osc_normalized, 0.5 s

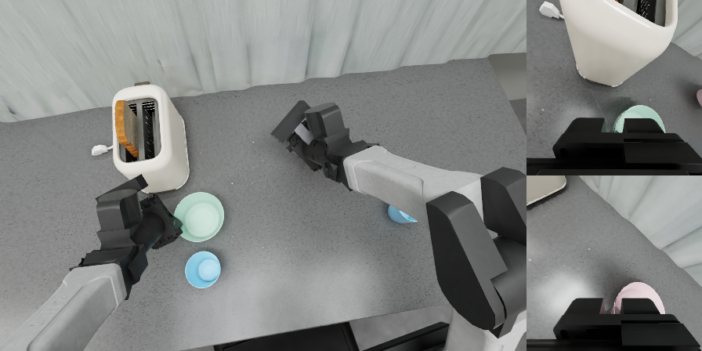R 493 -207 57, 59 10 -80, 49 -83 26, 3. L 407 145 62, 51 -22 -83, 8 -95 30, 3. Camera 249 -12 732, 31 -9 -95, -28 -96 0

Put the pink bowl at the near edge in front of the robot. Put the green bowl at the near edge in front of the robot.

[-0.424, 0.008, -0.027, 0.003, -0.006, -0.112, 1.00, -0.096, 0.392, -0.012, -0.002, 0.007, 0.115, 1.00]
